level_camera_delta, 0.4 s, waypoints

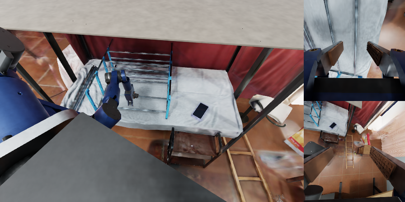R 547 46 -19, 28 84 46, 95 -30 -3, 75. L -143 841 648, 2 97 22, -11 22 -97, 54. Base. Head 31 52. Camera 996, 0 79 61, 100 0 0

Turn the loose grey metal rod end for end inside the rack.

done
